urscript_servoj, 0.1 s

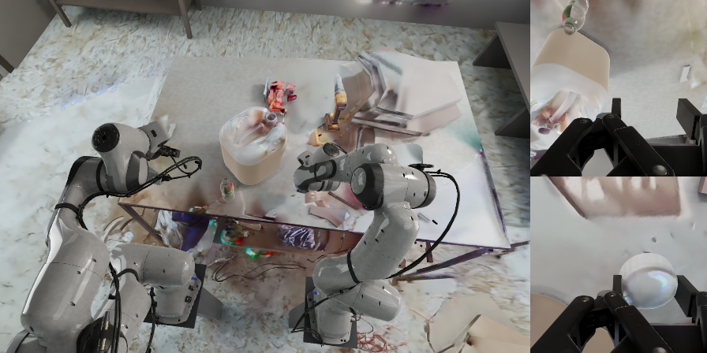R joints -19 32 29 -135 -5 165 -81, 499 -161 96, 1 23 -97, -100 0 -1, 55. L joints -1 -57 10 -159 3 131 11, 374 346 494, 47 -5 -88, 13 99 1, 60. Camera -140 -33 1358, 47 3 -88, 11 -99 2
servoj([-0.3353, 0.5506, 0.4997, -2.3499, -0.0917, 2.8805, -1.4062]) # right
rq_move(96) # right
servoj([-0.0234, -0.9981, 0.1804, -2.7836, 0.0591, 2.2793, 0.1965]) # left
rq_move(83) # left

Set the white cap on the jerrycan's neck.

servoj([-0.4543, 0.4304, 0.6299, -2.3943, -0.0154, 2.7828, -1.4476]) # right
rq_move(214) # right
servoj([-0.1030, -0.8875, 0.2337, -2.7247, 0.0380, 2.3184, 0.2895]) # left
